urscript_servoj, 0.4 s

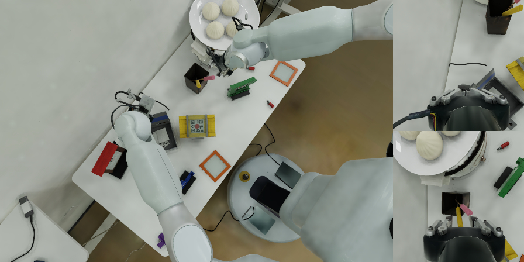R joints 61 62 -113 85 -125 27 35, 619 -196 271, 33 1 -94, -94 2 -33, 38. L joints -33 -71 82 -46 -43 25 49, 751 96 247, 34 -26 -90, -94 -18 -30, 0. Camera 434 161 1176, 10 -13 -99, -80 -60 0
servoj([1.0606, 1.0765, -1.9808, 1.4834, -2.1777, 0.4784, 0.6169]) # right
rq_move(149) # right
servoj([-0.5781, -1.2392, 1.4344, -0.8112, -0.7556, 0.4379, 0.8548]) # left
rq_move(255) # left

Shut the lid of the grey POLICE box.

servoj([1.0610, 1.0770, -1.9818, 1.4834, -2.1764, 0.4777, 0.6164]) # right
rq_move(148) # right
servoj([-0.5367, -1.2611, 1.4391, -0.7698, -0.7564, 0.4106, 0.8338]) # left
